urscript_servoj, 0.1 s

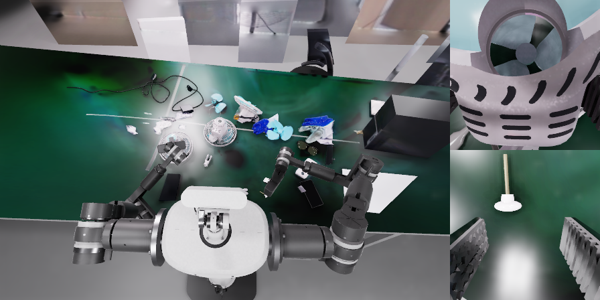R joints -35 57 15 -109 60 94 16, 354 -265 69, 0 1 -100, 82 -57 0, 51. L joints -106 -90 133 -108 17 102 -52, 584 297 112, 51 14 -85, 25 -97 -1, 77. Camera -164 -32 1336, 52 2 -86, 4 -100 0
servoj([-0.6181, 1.0010, 0.2629, -1.8952, 1.0559, 1.6374, 0.2712]) # right
rq_move(91) # right
servoj([-1.8492, -1.5711, 2.3226, -1.8793, 0.2900, 1.7755, -0.9119]) # left
rq_move(9) # left

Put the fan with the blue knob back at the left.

rq_move(90) # right
servoj([-1.8393, -1.5702, 2.3264, -1.8754, 0.3043, 1.7611, -0.9143]) # left
rq_move(135) # left
